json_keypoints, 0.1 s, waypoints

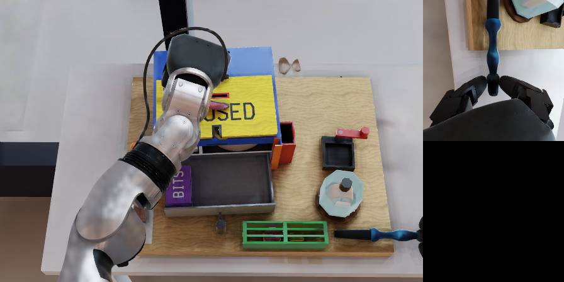R 272 -311 46, 47 19 -86, 87 2 49, 18, tips -11 64 126, -11 90 123, -47 34 57. L 451 43 163, 4 -9 -100, 92 -39 8, 20, tips 24 63 119, 27 90 124, 51 33 44. Camera 3 2 892, 45 3 -89, 4 -100 -1
{"right": {"points": [215.4, -333.1, 149.7, 255.7, -311.1, 37.3, 288.8, -310.4, 55.6], "thumb": [-10.9, 63.8, 125.6], "index": [-11.1, 90.2, 123.2], "middle": [-47.3, 34.2, 56.8]}, "left": {"points": [445.9, 54.0, 282.7, 469.6, 35.6, 164.8, 432.7, 51.1, 161.8], "thumb": [24.1, 62.8, 119.4], "index": [27.3, 89.6, 123.9], "middle": [51.1, 33.1, 44.4]}}

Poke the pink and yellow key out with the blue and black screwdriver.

{"right": {"points": [215.4, -333.4, 149.6, 263.5, -310.9, 41.5, 281.0, -310.6, 51.2], "thumb": [-10.9, 63.9, 125.5], "index": [-11.1, 90.3, 123.2]}, "left": {"points": [446.1, 53.6, 272.6, 473.2, 32.7, 155.1, 429.2, 50.1, 151.5], "thumb": [23.8, 63.7, 119.2], "index": [27.0, 88.8, 123.7], "middle": [51.0, 33.2, 44.3]}}
